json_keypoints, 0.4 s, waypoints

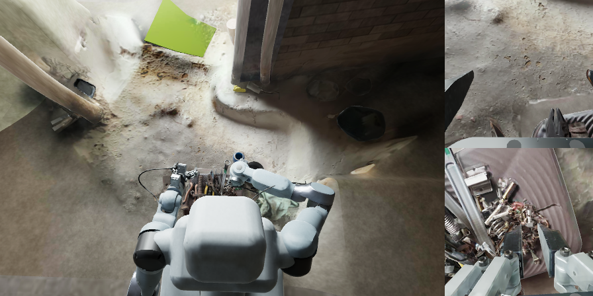R 298 -52 150, -7 4 -100, -35 -94 -1, 17. L 411 214 231, 79 -11 -60, -15 -99 -1, 101. Camera 27 7 1533, 35 1 -94, 4 -100 0
{"right": {"points": [307.2, -56.2, 269.8, 304.7, -34.3, 150.4, 291.8, -69.3, 150.0]}, "left": {"points": [315.8, 227.3, 303.0, 401.9, 154.1, 230.1, 419.5, 274.2, 231.3]}}

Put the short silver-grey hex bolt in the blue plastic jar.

{"right": {"points": [304.3, -57.5, 226.8, 301.6, -36.7, 107.3, 289.1, -70.3, 107.1]}}
